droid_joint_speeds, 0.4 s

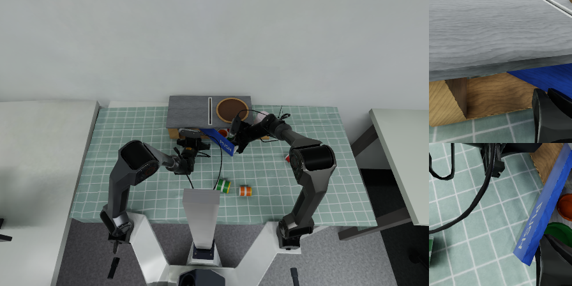R joints 14 105 -63 47 45 -95, 353 -101 84, 15 55 -82, 96 -26 0, 0. L joints -45 117 -47 -48 -47 18, 398 55 57, 89 -15 -43, -17 -99 1, 8. Camera -162 -24 914, 52 0 -85, 3 -100 2

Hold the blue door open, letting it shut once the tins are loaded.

[0.16, -0.06, 0.09, 0.02, -0.16, 0.19, 1.00, 0.01, -0.44, 0.40, 0.32, 0.16, -0.07, 0.84]
